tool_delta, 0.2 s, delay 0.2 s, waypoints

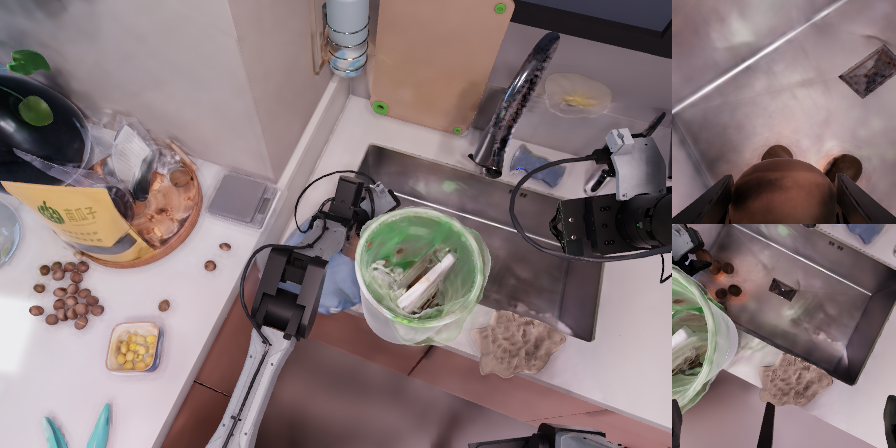R 325 527 265, -4 89 45, 99 -2 12, 98. L 87 993 513, 56 72 41, 55 5 -83, 48. Camera 842, -2 89 45, 100 2 0

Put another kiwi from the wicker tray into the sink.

R500500500500500500501 L494502502500499499497
